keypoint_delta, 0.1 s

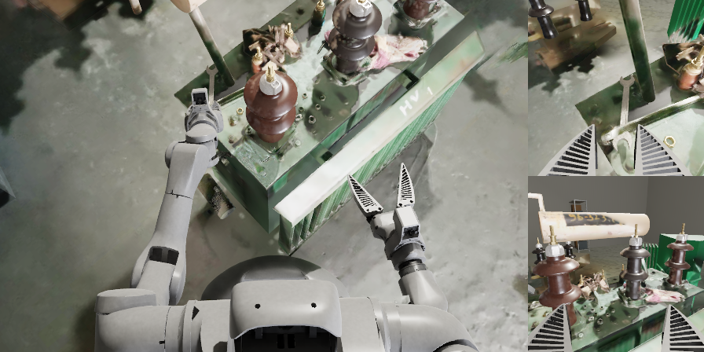R 250 1119 406, -18 24 95, 98 0 19, 119. L -195 1296 683, -10 72 69, 99 3 12, 49. Camera 1410, -2 94 34, 100 2 0

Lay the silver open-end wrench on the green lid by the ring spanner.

R500500500495500499504500501 L499478487505501499496501498
